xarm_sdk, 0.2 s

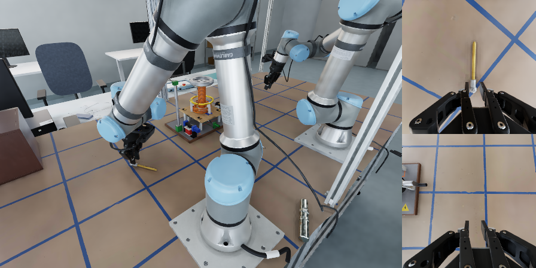R 440 -426 157, 26 1 -97, 3 -100 0, 29. L 450 461 41, 4 4 -100, -58 81 1, 28. Camera -235 641 579, 66 -52 -54, -63 -78 -1
right.set_servo_cartesian([439.7, -425.5, 157.4, 180.0, -14.8, 1.5])
right.set_gripper_position(280)
left.set_servo_cartesian([450.2, 461.1, 41.1, 179.7, 3.3, -144.5])
left.set_gripper_position(268)

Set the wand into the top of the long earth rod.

right.set_servo_cartesian([439.7, -425.4, 157.3, 180.1, -14.8, 1.5])
right.set_gripper_position(276)
left.set_servo_cartesian([449.7, 460.2, 32.3, 179.7, 3.2, -144.4])
left.set_gripper_position(269)
